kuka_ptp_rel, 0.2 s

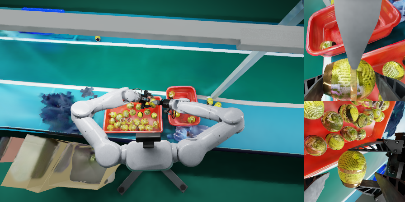R joints 15 -29 -49 -119 -40 -5 -2, 379 -55 188, 35 73 -59, -15 66 73, 70. L joints -1 -49 28 -99 -44 3 -28, 395 -24 161, 6 -69 -72, -93 23 -29, 63. Camera -14 -18 1310, 34 0 -94, -3 -100 -1

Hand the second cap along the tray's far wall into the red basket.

R: PTP_REL {A1 -3.41, A2 -4.99, A3 1.50, A4 2.63, A5 1.53, A6 2.97, A7 -0.48}
R: GRIP(70.4)
L: GRIP(25.1)
